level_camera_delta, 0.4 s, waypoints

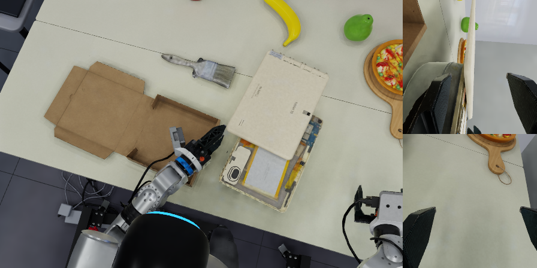R 404 822 99, 24 49 84, 96 -25 -13, 82. L 46 825 236, 72 9 69, 3 -99 10, 55. Camera 924, 0 96 27, 100 0 0

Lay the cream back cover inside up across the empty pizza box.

L538500529500501501499
